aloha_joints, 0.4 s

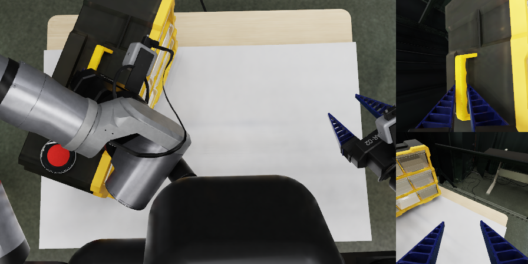R joints 50 -79 -9 -134 -28 -7 -63, 306 -273 315, 77 49 -41, 54 -84 0, 62. L joints -112 46 -104 -137 60 103 1, 369 189 365, 66 40 -63, -25 -68 -69, 21. Camera 121 6 1208, 16 0 -99, -3 -100 0
[-1.962, 0.807, -1.811, -2.391, 1.055, 1.798, 0.014, 0.21, 0.874, -1.370, -0.162, -2.343, -0.484, -0.118, -1.107, 0.60]

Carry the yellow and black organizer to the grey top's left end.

[-1.966, 0.886, -1.882, -2.416, 1.158, 1.817, -0.110, 0.00, 0.874, -1.370, -0.162, -2.343, -0.484, -0.118, -1.107, 0.60]
